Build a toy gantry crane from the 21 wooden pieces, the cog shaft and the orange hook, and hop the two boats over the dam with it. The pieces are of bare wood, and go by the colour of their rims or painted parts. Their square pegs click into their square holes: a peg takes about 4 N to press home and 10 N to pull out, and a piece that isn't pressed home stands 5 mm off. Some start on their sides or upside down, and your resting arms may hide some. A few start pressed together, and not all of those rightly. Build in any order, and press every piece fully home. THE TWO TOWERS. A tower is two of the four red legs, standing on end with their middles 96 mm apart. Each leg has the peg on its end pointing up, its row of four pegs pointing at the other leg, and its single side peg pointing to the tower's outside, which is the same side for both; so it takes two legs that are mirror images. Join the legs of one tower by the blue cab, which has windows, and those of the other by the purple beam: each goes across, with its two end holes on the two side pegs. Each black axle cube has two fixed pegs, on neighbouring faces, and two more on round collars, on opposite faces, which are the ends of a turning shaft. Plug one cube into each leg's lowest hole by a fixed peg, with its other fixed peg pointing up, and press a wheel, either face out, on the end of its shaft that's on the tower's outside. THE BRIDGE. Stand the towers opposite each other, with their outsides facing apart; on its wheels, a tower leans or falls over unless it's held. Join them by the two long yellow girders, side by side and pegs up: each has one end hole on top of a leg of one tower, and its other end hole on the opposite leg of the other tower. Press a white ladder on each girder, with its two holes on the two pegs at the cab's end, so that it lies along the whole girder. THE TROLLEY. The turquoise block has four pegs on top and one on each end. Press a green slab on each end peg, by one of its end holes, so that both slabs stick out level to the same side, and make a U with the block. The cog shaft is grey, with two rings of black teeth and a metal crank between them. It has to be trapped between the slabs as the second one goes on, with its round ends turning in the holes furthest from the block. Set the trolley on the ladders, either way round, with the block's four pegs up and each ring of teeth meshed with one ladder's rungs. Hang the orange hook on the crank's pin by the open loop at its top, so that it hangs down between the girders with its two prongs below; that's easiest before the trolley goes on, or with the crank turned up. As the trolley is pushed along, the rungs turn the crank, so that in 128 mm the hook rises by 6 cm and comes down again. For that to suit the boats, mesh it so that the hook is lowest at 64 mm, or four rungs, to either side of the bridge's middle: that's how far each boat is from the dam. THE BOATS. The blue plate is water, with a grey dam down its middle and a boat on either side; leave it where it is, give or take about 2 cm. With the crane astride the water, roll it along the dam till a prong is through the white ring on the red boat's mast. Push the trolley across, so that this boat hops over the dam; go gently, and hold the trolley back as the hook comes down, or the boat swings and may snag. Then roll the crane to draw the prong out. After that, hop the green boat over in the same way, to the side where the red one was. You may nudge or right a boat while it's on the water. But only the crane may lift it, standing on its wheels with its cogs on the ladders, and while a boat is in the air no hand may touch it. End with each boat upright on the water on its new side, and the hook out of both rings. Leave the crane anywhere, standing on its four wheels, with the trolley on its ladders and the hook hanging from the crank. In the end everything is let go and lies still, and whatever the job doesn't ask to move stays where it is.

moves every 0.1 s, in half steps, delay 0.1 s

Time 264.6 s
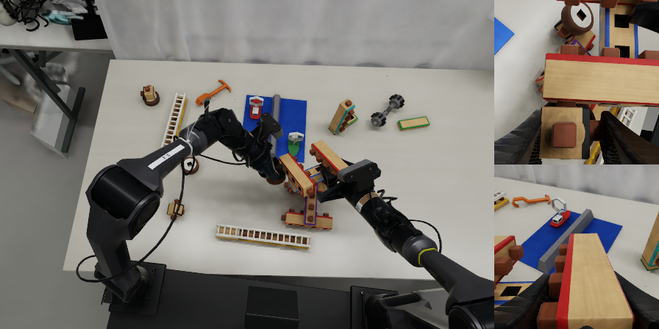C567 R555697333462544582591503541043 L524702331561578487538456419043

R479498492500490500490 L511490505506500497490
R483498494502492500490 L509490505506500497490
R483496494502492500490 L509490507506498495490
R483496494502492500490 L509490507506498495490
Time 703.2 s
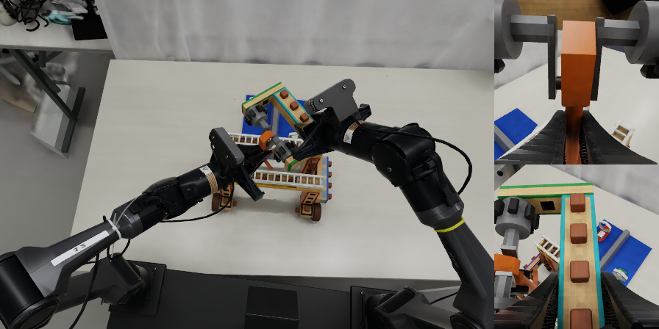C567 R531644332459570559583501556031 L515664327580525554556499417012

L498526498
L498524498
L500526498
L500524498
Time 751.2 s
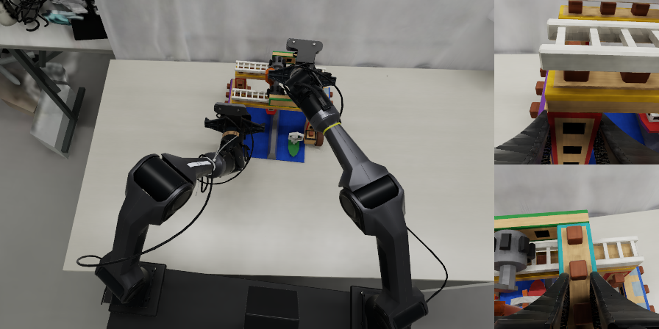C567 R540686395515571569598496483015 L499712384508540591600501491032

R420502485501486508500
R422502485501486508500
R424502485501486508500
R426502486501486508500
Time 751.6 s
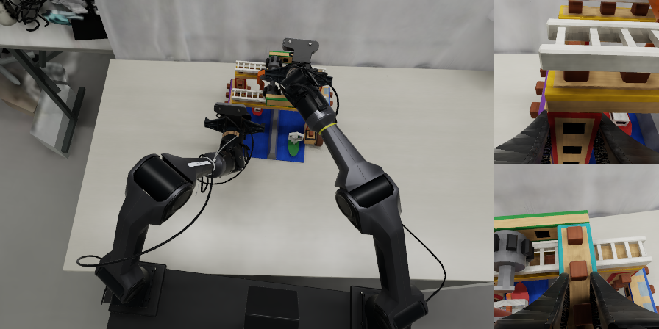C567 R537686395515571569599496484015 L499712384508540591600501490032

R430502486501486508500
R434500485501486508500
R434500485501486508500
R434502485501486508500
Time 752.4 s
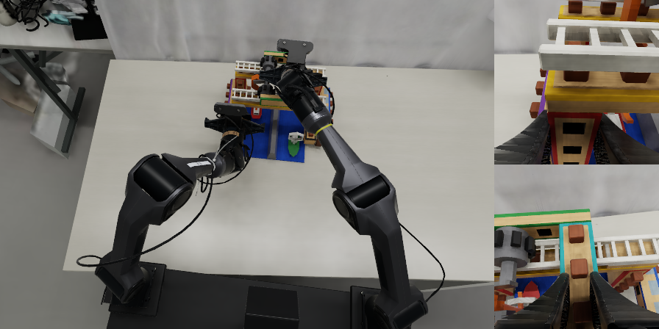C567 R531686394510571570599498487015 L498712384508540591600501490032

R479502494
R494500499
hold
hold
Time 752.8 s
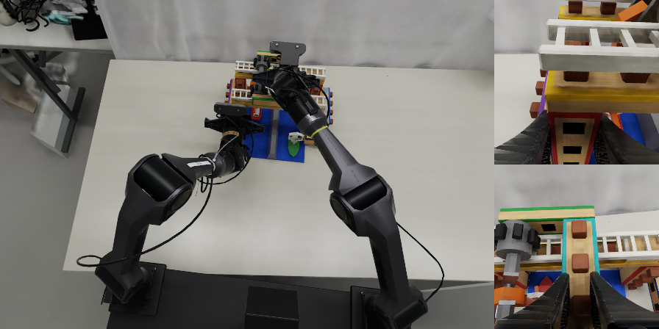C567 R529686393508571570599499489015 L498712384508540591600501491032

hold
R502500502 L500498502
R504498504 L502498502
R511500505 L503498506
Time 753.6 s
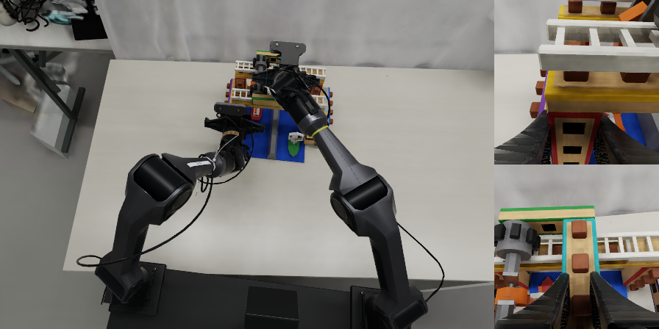C567 R529686393507571570599500490015 L498712385508540591600501491032

R517498504 L507498507
R514498502 L507498505
R516498502 L507498505
R516498502 L506498503
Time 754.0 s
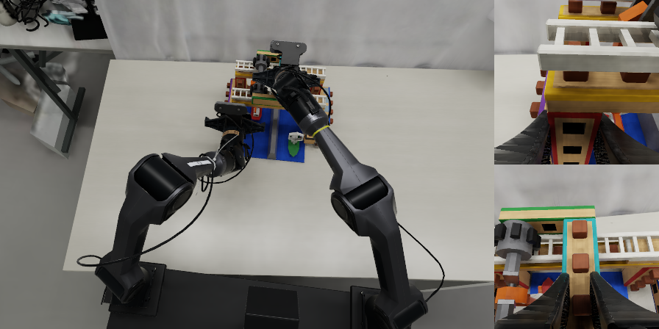C567 R529686394507570571600500490015 L498712385508540591600502491032

R514498502 L504498504
R514498500 L504498502
R512498501 L504498500
R512500499
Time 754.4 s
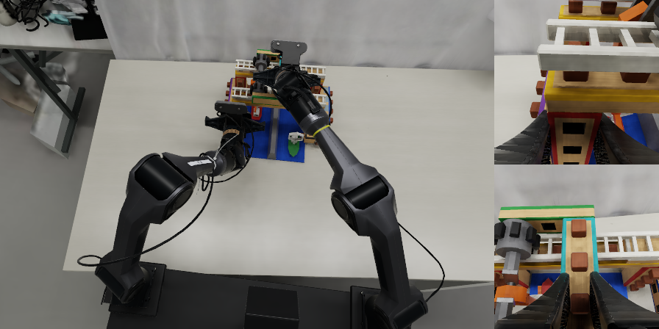C567 R529686394506570571600500491015 L499712386508540591600502491032

R510498499 L504500500
R510500499
R508500499
R508498501
R506500501
R504498502
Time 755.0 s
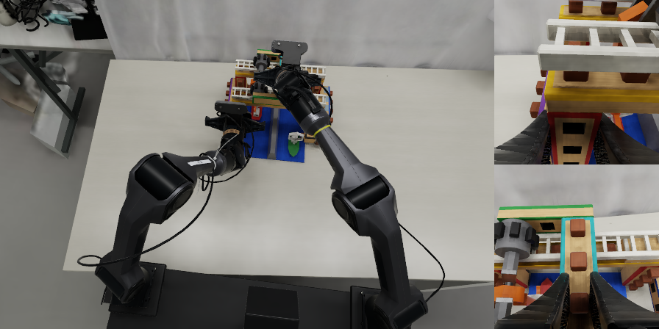C567 R530686394507571571600500490015 L499712386508540591600501491032

R504498502
hold
hold
hold
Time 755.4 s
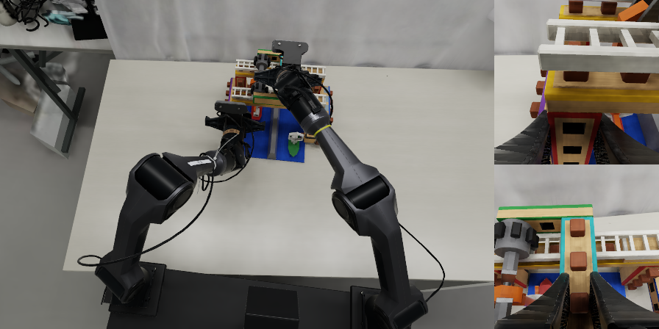C567 R530686394507571570599500490015 L499712386508540591600501491032

hold
hold
hold
hold
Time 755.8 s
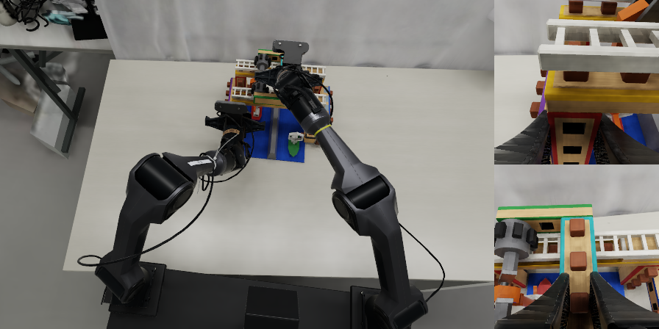C567 R530686394507571570599500490015 L499712386508540591600501491032

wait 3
R498502498500496498500
R499502494
R502502496
R502502496
R504502498
R506502497
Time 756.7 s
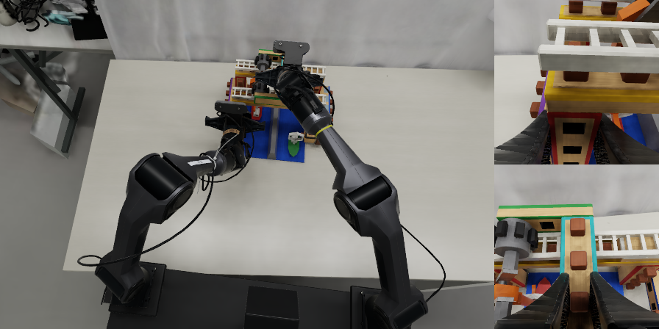C567 R531686394507571570600500491015 L499712386508540591600501491032

R510502497
R516502496
R520502496500498498500
R524502495
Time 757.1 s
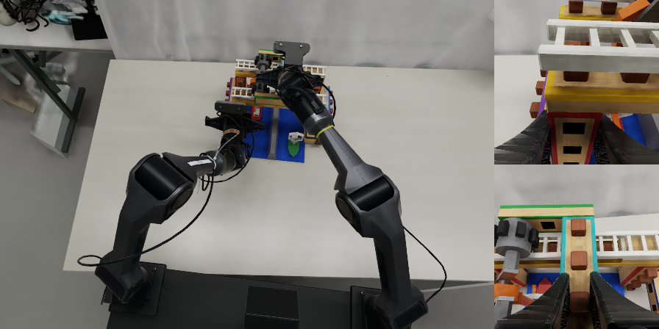C567 R531686393505570571600501492015 L499712386508540591600501491032

R530500497
R532500498
R532500498
R532500498
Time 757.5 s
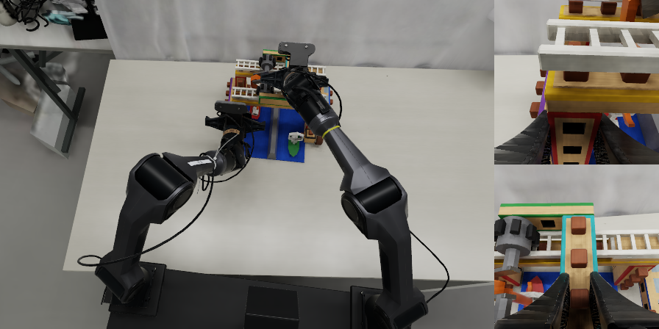C567 R534686393506570571600500492015 L499712386508540591600501491032

R532500498
R536500498
R540500499
R544500499
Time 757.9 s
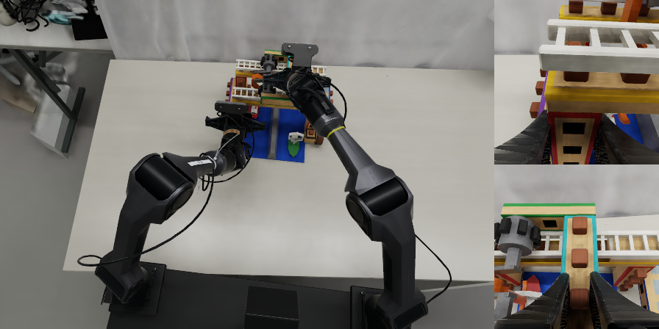C567 R535686393504570571600501494015 L499712386508540591600500491032

R540500499
R530500499
R518500498
R512498499
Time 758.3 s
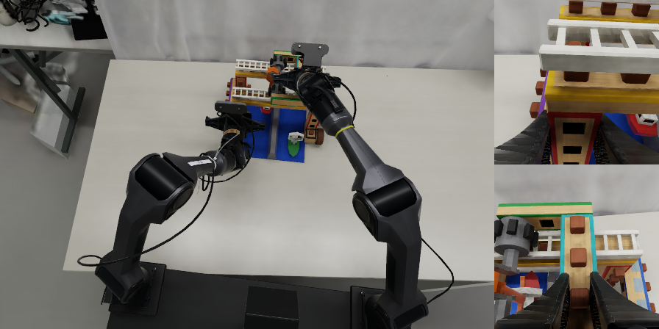C567 R542686392507571570600499491015 L499712386508540591600500491032

R506498499
R502498500
hold
R494498501
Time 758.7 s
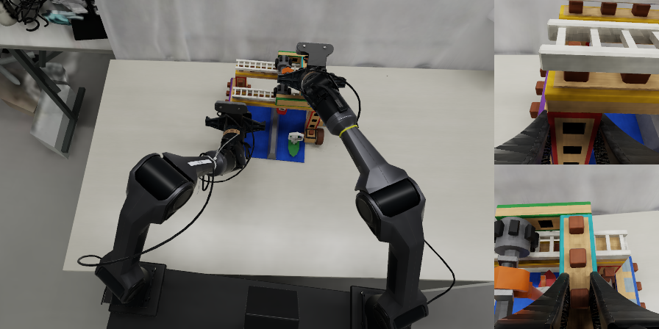C567 R545686392508571570599498490015 L499712386508540591600500491032

R490498499504496504500
R488498499504496504500
R488498499502496504500
R486498500
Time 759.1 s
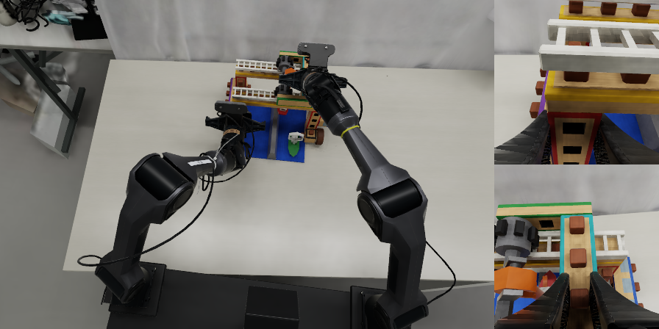C567 R545686392508571570600498490015 L499712386508540591600500491032

R488496501
R488498501
R488496501
R490496501
R492498499
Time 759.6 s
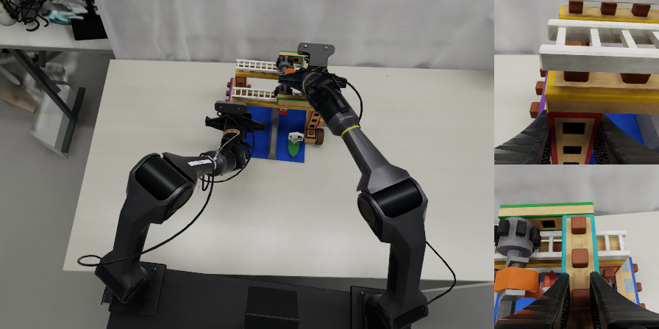C567 R545686392507571570600499491015 L499712386508540591600500491032

R492498501
R494498501
R496498500
R496498500
hold
R502500500
R508502497500498498500
R510502497
R510502497
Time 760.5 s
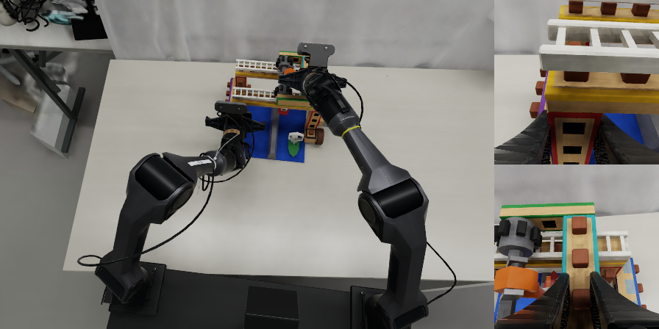C567 R545686392506570571600499492015 L499712386508540591600500491032

R512502497
R516502496
R520500496
R526502497
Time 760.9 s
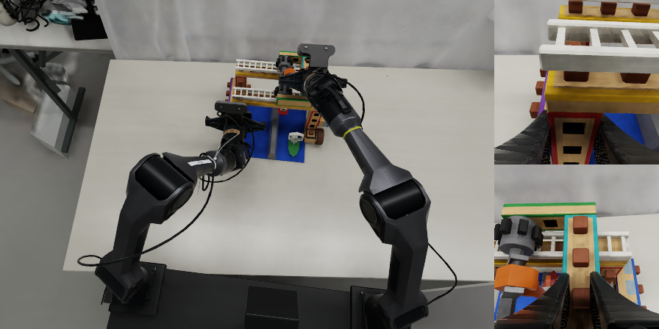C567 R545686392505570571600500494015 L499712386508540591600501491032

R532502496
R536500496
R540500497
R544502497
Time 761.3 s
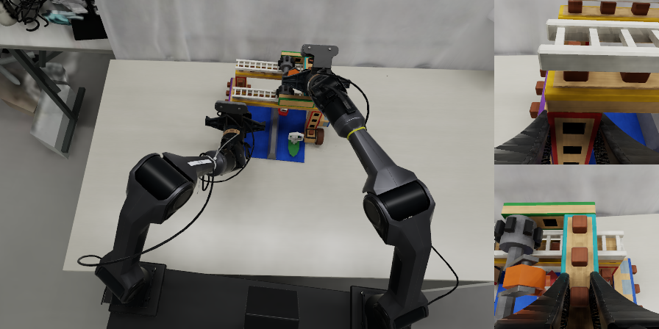C567 R547686392504570571600500494015 L499712386508540591600501491032

R544502497
R542500497
R538500498
R536500496
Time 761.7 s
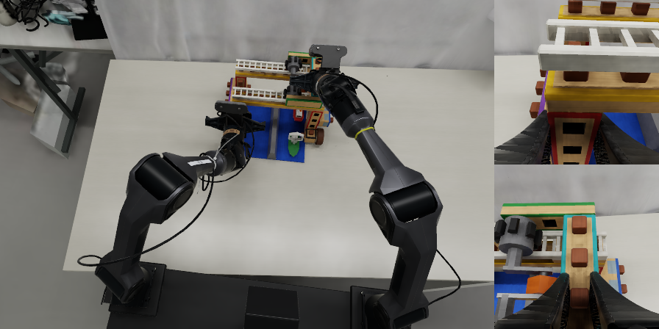C567 R552686391505570571600500493015 L499712386508540591600501491032

R528500497
R526500497
R528500497
R530500497
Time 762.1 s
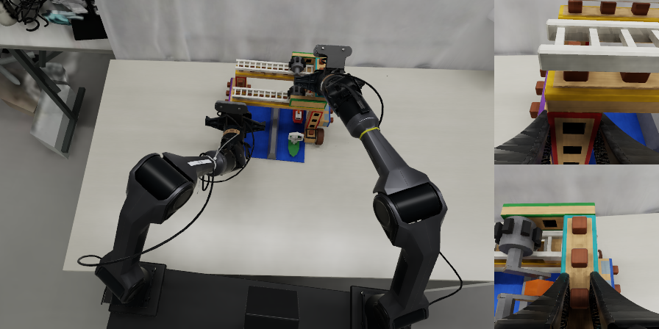C567 R554686391504570571600500494015 L499712386508540591600501491032

R530502497
R528502497500504498500
R528502497
R526502497
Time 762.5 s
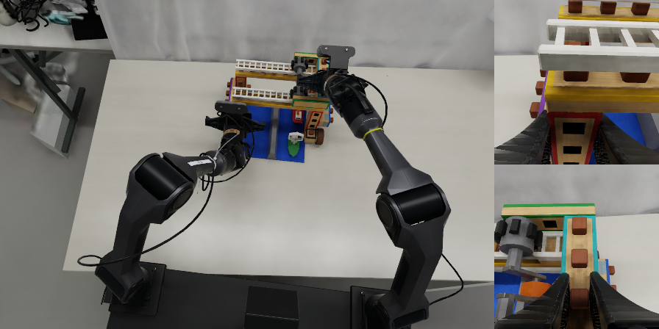C567 R556686391504570572600501494015 L499712386508540591600501491032

R526500499498506498500
R522500498498504498500
R520500498
R520502498
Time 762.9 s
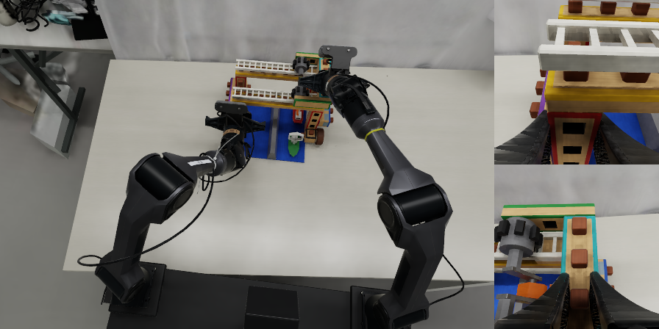C567 R556686391504570572600501494015 L499712386508540591600501491032

R520502498
R516502498
R512502497
R508502497
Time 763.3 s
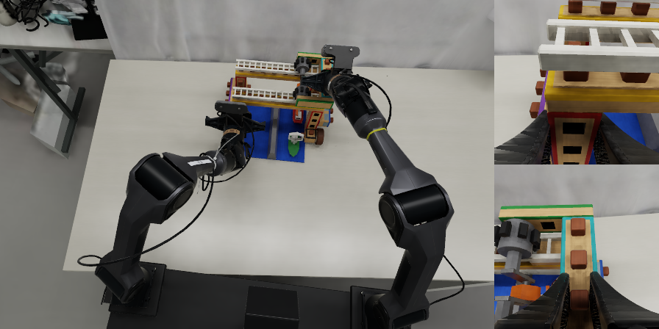C567 R558685391505570572600501493015 L499712386508540591600501491032

R506502497
R504502498
hold
hold
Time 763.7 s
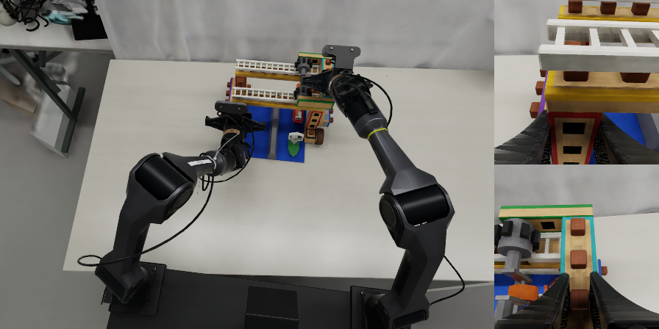C567 R558685391505570571600501492015 L499712386508540591600501491032

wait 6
R494502503
R490504503
R486502504
R482502504
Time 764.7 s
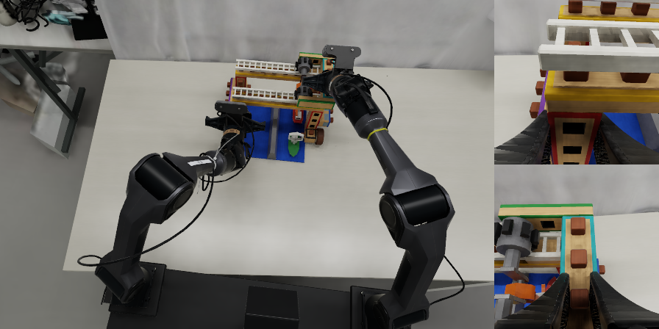C567 R559685391506570571600499492015 L499712386508540591600501491032

R476502505
R472502505
R468500506
R464500506
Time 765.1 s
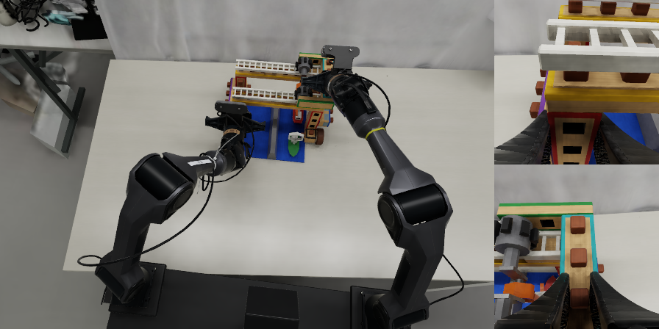C567 R559686391507571570600498491015 L499712386508540591600501491032

R460498507
R460498507
R460500505
R460500505
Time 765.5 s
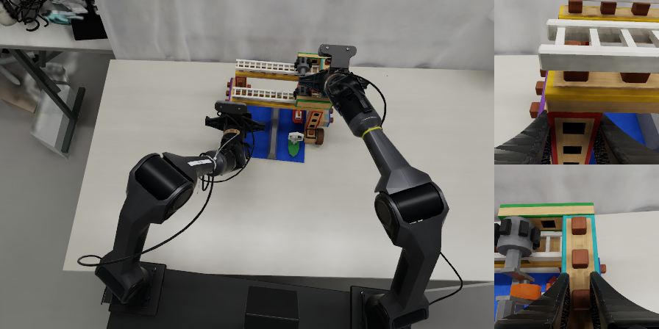C567 R557686391508571570600497491015 L499712386508540591600501491032

R462500504
R464500504
R466500506
R468498506502496504500
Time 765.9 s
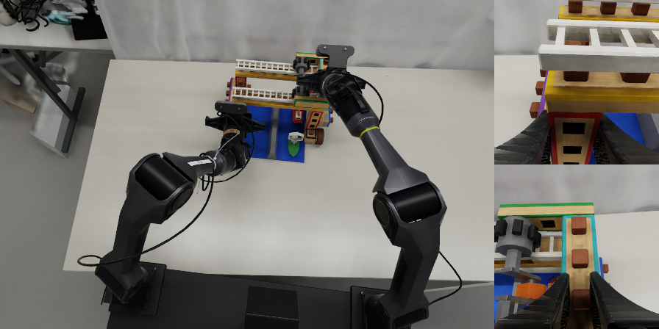C567 R556686391509571570599497490015 L499712386508540591600501491032

R468498506502496504500
R472500503
R482500502
R490500501
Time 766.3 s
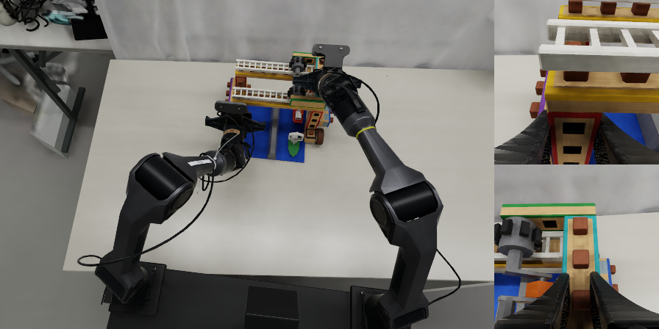C567 R553686392508571570600498491015 L499712386508540591600501491032

R496498502
R500500502
R504500502
R506498501
R512500501
R518500500
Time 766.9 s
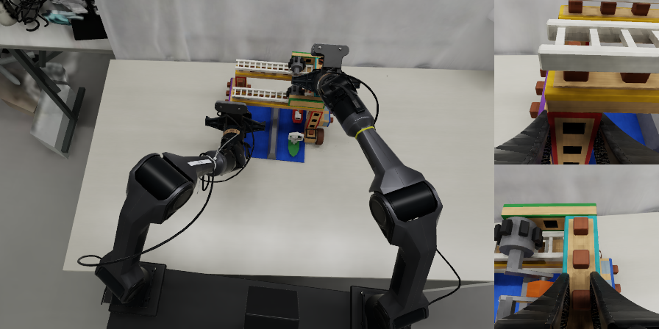C567 R553686392507570571600499492015 L499712386508540591600501491032

R522500499
R524500497
R528500497
R532500496
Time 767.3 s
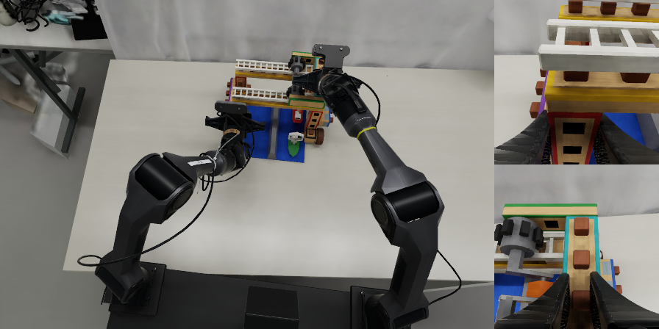C567 R553686392505570571600500493015 L499712386508540591600501491032

R534500496
R538500496
R536500494
R536500494
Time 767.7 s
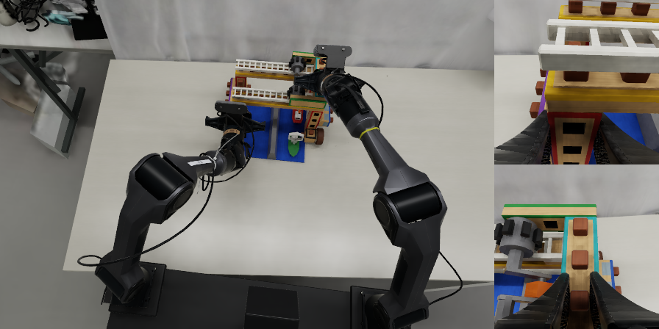C567 R554686392504570572600501494015 L499712386508540591600501491032

R534500496
R534500496
R532500496
R532500496
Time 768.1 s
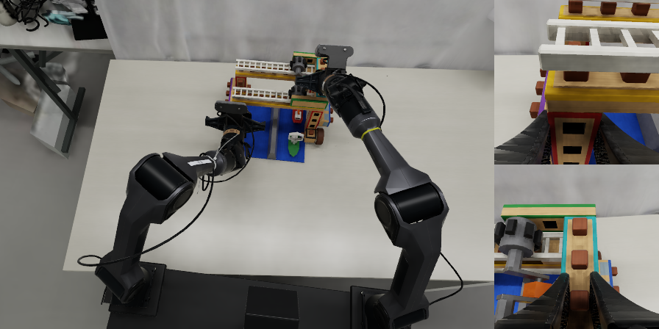C567 R554686392504570572600501494015 L499712386508540591600501491032

R530500497
R530500497
R526500497
R518500496
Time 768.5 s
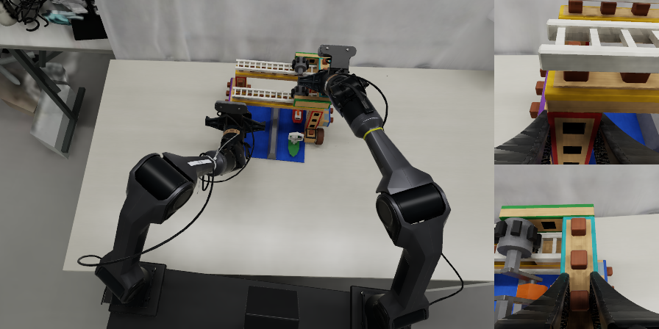C567 R557686392505570571600500493015 L499712386508540591600501491032

R508500497
hold
hold
hold
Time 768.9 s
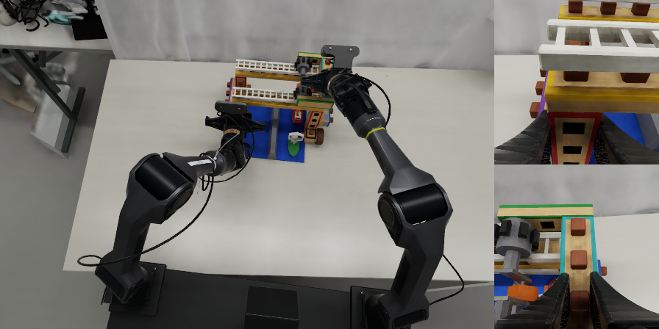C567 R558686391506570571600499493015 L499712386508540591600501491032

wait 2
R501500494 L502498496
R501500490500502502500 L503498494
R502500480 L502500484500502500490
R501502474 L501500476
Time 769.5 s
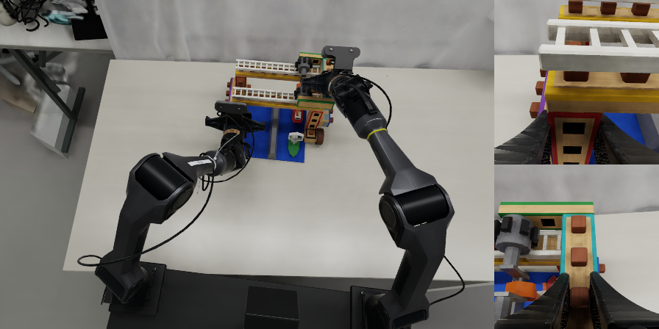C567 R559686390506571570600499492015 L499712385508540591600501491032

R497502470 L500500468
R493502473 L500500466
R491500477 L500502468
R492500485 L501502478
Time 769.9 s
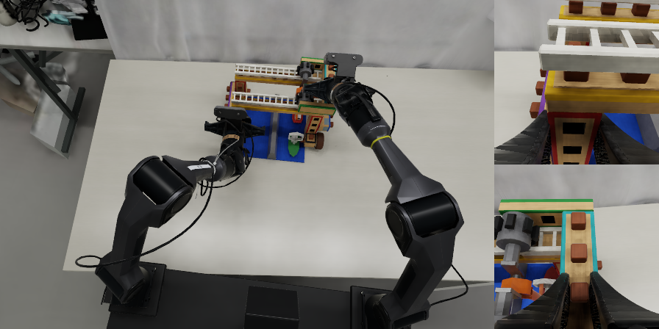C567 R559686384507571570600500491015 L498712381508540591600500491032

R491500489 L502500480
R491500489 L502502480
R490500485 L501502478
R491500489 L502500480
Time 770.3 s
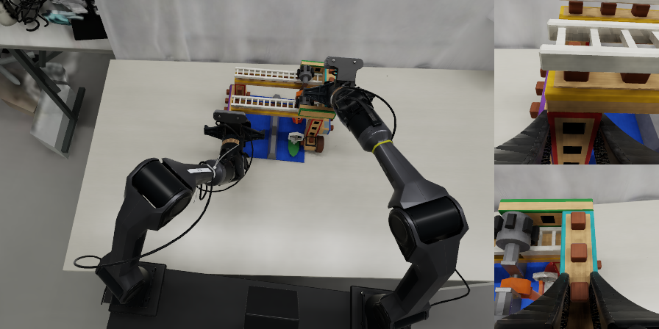C567 R559686382507571570600499491015 L498712378508539592600500491032

R491500491 L502502482
R491500493 L502502484
R491500495 L502502486
R490500499 L503502490
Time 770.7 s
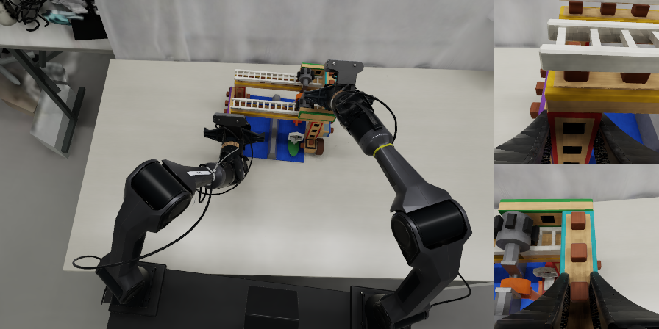C567 R559686380507571570600499491015 L498712377508539592600500491032

R490500501 L503502492
R490500501 L503502494
R490500503 L503502494
R490500501 L503500494
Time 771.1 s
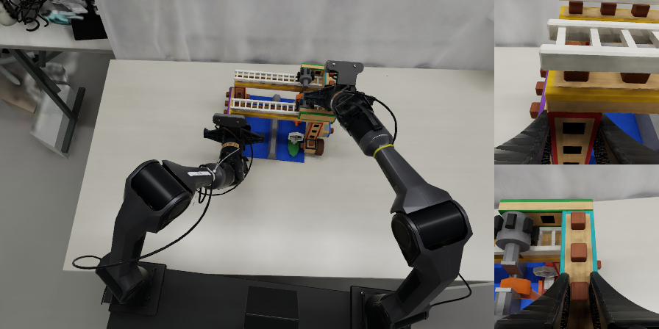C567 R559686380507571570600499491015 L498712376508539592600500491032

R492500501 L503500494
R492500503 L501502494
R494500503 L502500496
R494500503
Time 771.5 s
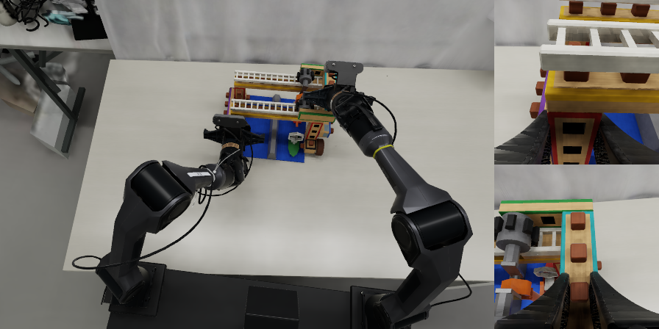C567 R559686380507570571600500491015 L498712376508539592600500491032

R496500502
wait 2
R498500498 L500500498
R500500496 L500498496500500500490
R499502488 L498498486
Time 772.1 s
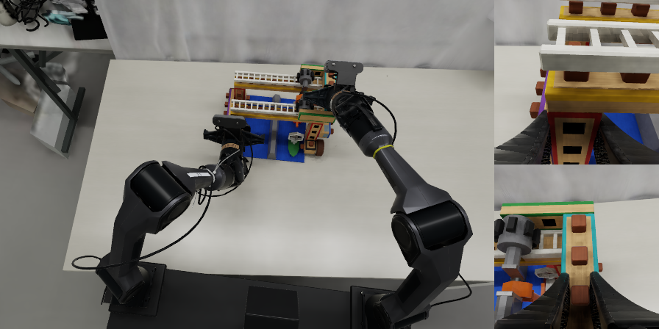C567 R559686380506570571600500491015 L498712375508540592600500491032

R498500480 L498500480
R496500468 L497500470
R496502462 L496500464
R497500472 L497500472
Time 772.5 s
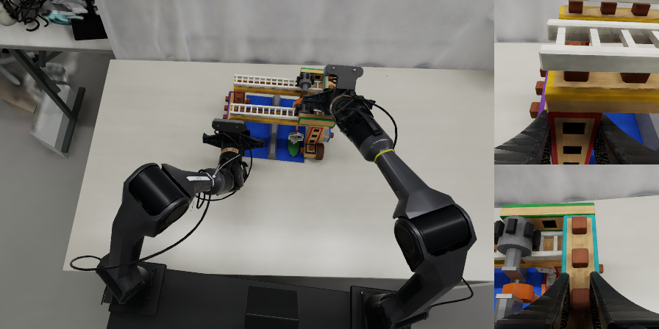C567 R558686376506570571600500491015 L498712371508540591600500491032

R497500476 L497500474
R499502476498498498500 L497500476
R499502476 L497500476
R500502480 L498500482
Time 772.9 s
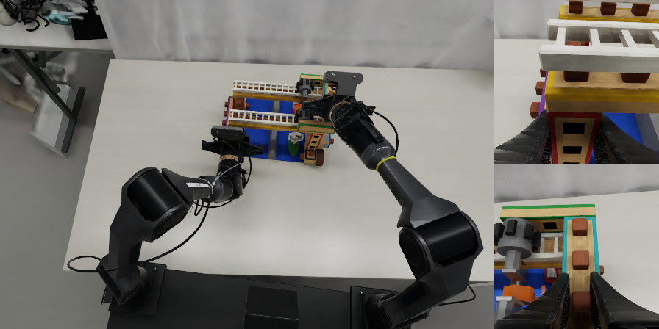C567 R558686372506570571600500492015 L497712367508540591600500491032

R498502482 L498500484
R498502482 L496500484
R498502480 L496500482
R500502486 L497500488
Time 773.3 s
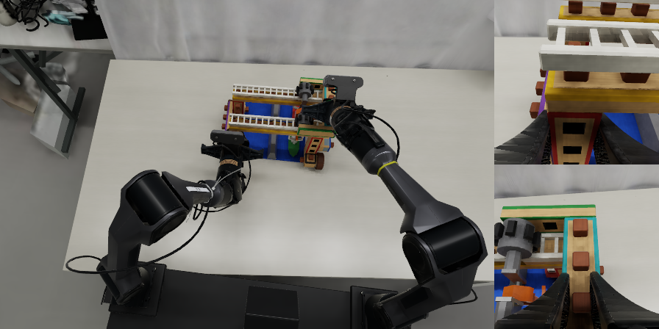C567 R557686370506570571600499492015 L497712364508540591600501491032

R501500488 L497500490
R499500490 L497500492502498500490
R501502492 L497500494
R501500494
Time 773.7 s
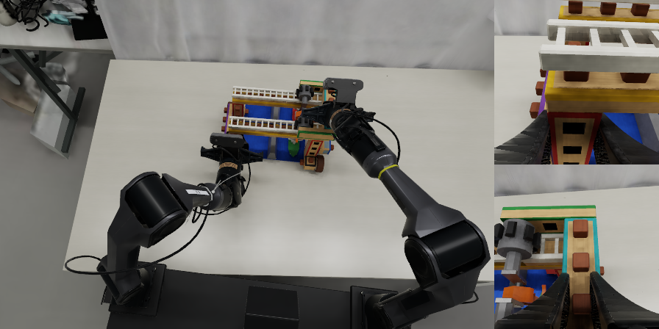C567 R557686368506570571600500492015 L497712362508539592600501491032

R502500496
hold
hold
hold
hold
